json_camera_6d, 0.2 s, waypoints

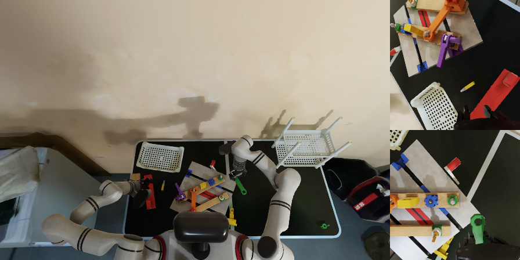R 219 254 1165, 5 59 80, 89 -39 23, 21. L -247 298 1187, 30 17 94, -63 77 6, 34. Camera 1329, 0 -50 -87
{"right": {"position": [0.219, 0.254, 1.165], "rotation": [-0.452, -0.703, 0.549, 0.891, -0.392, 0.231], "gripper": 0.021}, "left": {"position": [-0.247, 0.298, 1.187], "rotation": [0.716, 0.610, -0.338, -0.630, 0.774, 0.062], "gripper": 0.034}}

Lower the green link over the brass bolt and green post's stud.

{"right": {"position": [0.185, 0.252, 1.160], "rotation": [-0.327, -0.740, 0.588, 0.944, -0.279, 0.174], "gripper": 0.000}, "left": {"position": [-0.247, 0.298, 1.187], "rotation": [0.717, 0.610, -0.338, -0.630, 0.774, 0.061], "gripper": 0.034}}
